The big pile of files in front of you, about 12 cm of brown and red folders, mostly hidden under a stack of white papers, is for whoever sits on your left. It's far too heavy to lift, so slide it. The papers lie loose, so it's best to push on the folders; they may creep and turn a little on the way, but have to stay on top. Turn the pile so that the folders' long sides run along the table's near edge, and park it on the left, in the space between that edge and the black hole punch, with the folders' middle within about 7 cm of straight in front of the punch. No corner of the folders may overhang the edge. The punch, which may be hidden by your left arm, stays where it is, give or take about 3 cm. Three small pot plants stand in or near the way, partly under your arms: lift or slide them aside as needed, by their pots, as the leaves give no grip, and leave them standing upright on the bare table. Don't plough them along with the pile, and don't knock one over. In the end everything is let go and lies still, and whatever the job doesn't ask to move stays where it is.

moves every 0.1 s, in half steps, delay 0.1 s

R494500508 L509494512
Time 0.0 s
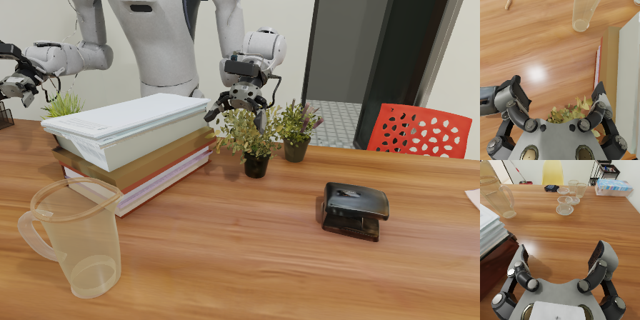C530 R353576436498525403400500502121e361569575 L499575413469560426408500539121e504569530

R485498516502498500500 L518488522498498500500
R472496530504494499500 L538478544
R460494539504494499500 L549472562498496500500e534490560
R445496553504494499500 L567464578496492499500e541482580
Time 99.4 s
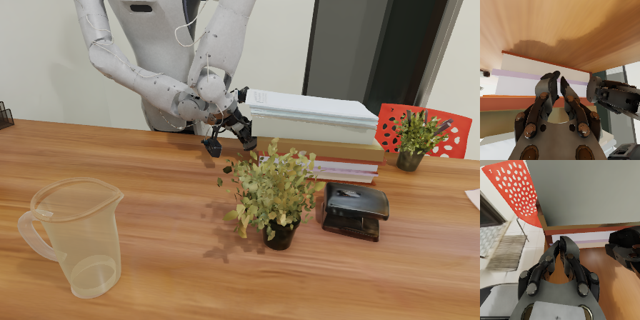C530 R526613492595527484484500401000e396561517 L520613469556581517462507592000e509486463

R500500500500500500500 L500500500500500500500
R500500500
R499498502
R499494504
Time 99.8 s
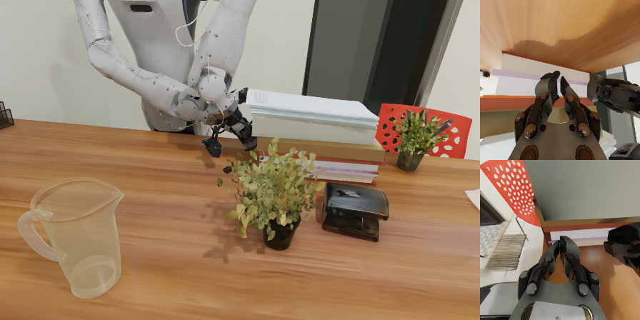C530 R526613491595528484484499401000e396561517 L520613468556581517462506592000e509486463

hold
hold
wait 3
R499498494500502498500
R495496489501504496500 L502498500499500494500
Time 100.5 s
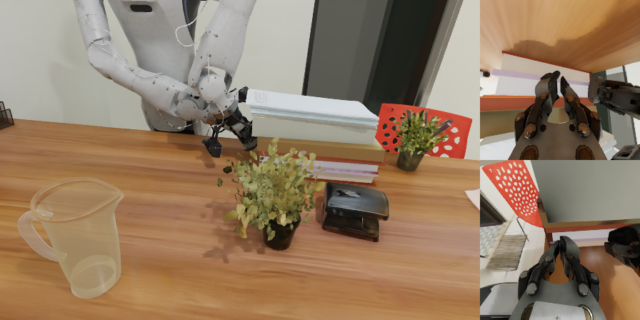C530 R525613492595528484484500401000e395561517 L520613468556581517462506592000e509486463

R497498486 L504498499
R501500487 L504500499
R504496493 L506500499
R509490496 L507498496
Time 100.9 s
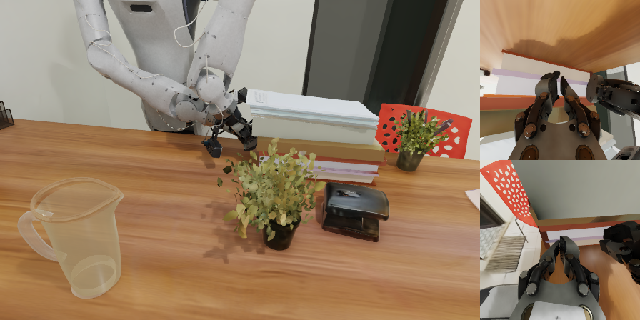C530 R525613490595526483482500402000e395561517 L520613468557580517463507592000e509487462

R508490498 L509498496
R508490498 L511498495
R506490499 L513498495
R508490498 L513498493
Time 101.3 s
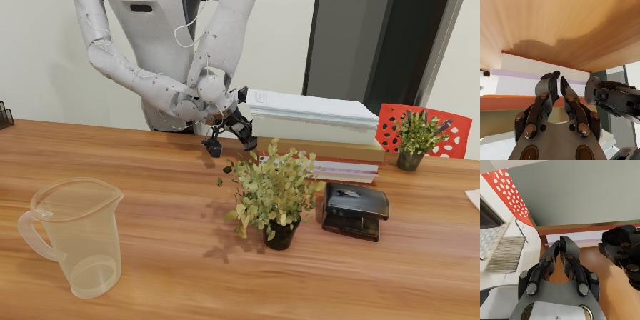C530 R526612489595526483482500402000e396561516 L520613469557581517463506593000e509486463

R508492498 L515498492
R508490498 L518498491
R510490498 L518498491
R510490498e509502510 L520498491
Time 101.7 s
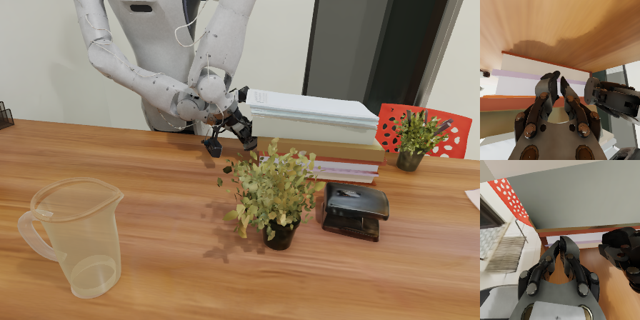C530 R526611489595527483482500402000e396560516 L520613468556581518463506593000e509486463

R512490497e509504512 L522498490
R512492497 L520498491
R512492497 L521498493
R510490499 L521498493
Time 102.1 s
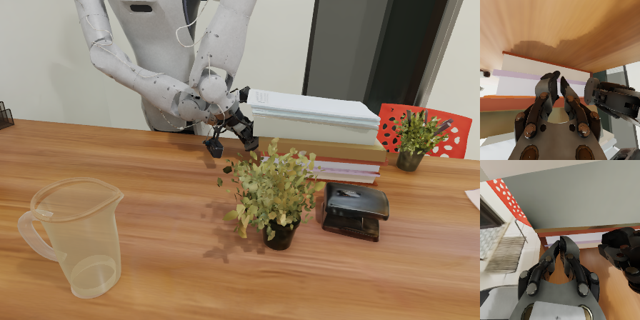C530 R527611488595527483482500402000e397561518 L521613468556581517463506593000e510486463

R510490499 L521498493
R512490499 L521496493
R512490499 L523496492
R512490499 L523498492
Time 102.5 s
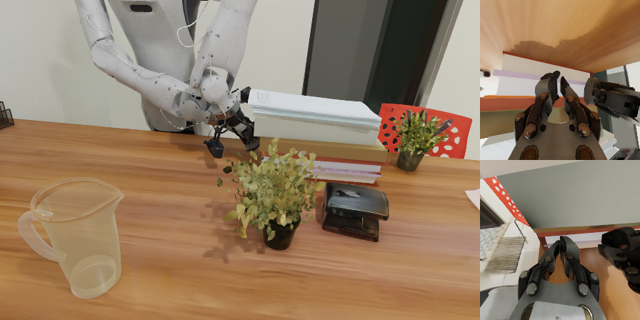C530 R528611488595527483482500402000e398560518 L522613468556581517463506593000e510486463

R511490501 L521498493
R511490501500502500500 L521498493
R513490501 L523498492
R513488501 L523498492
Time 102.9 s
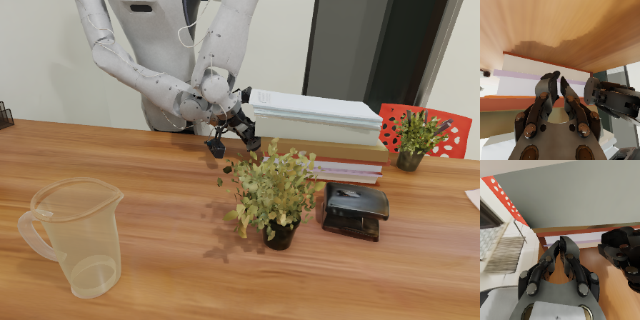C530 R528611488594527482481500402000e399560518 L522613467556581517463506593000e510486463

R511488501e507498504 L521496495e509500502
R511490501 L519496495
R511490501 L521496495
R509490502e508494498 L519496495e502500501
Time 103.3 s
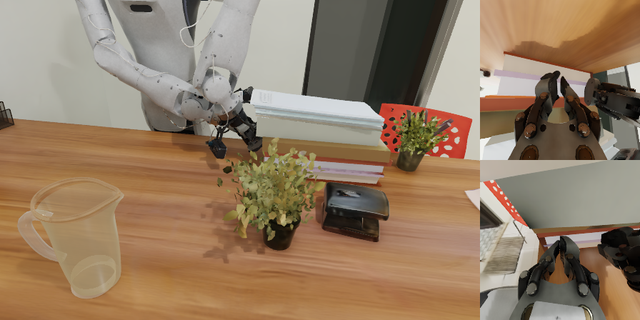C530 R529611487594528482481500402000e400560518 L523613467556581517463506593000e511486463

R511490501 L519496495
R513490501 L521496495
R511490501e507494496 L519496495e502500501
R511490501 L519498495
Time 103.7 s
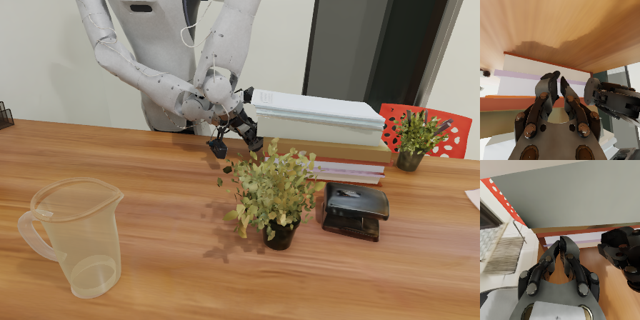C530 R530611487594528481481500402000e401559518 L524613467556581517463506593000e512486463

R509490502e507494494 L519498495e500500500
R511488501 L519496495
R511488501 L521496495
R511488501e506496499 L519498495e502500500
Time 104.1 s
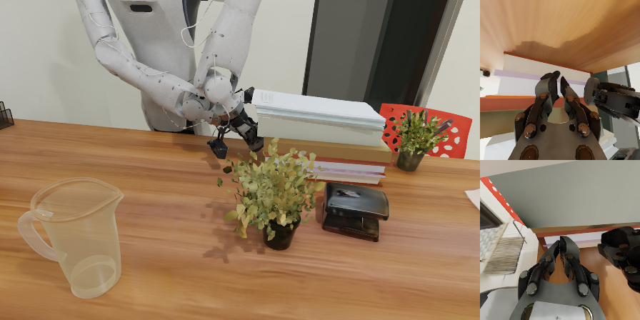C530 R530611487594528482481500402000e402558517 L524613467556581517463506593000e512486463

R511488501 L519498495
R509488502 L519496495
R509488504 L519496495
R503496505 L508498500
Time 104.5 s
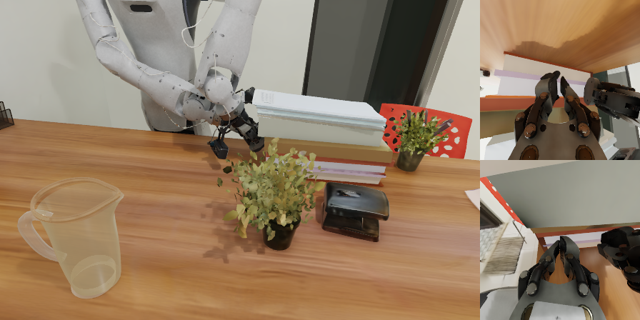C530 R530611487594528482481500402000e402558517 L525613466556581517463506593000e512486463

R500502506 L500500502
R498506507 L499500502
R493506506 L493498504
R487506505 L486498503
